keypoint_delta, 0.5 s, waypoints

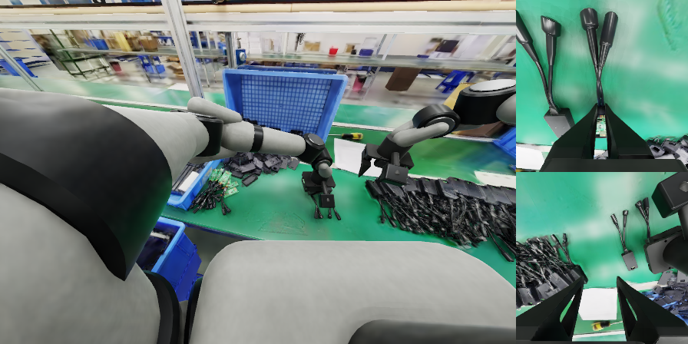R 353 333 307, 0 100 0, -90 0 43, 51. L 212 466 341, -1 100 7, -100 -1 -1, 12. Base. Camera 482, 0 72 70, 100 0 0

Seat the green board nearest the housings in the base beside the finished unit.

R500500500504500498496500502 L497501501485500500515501500 B500500500
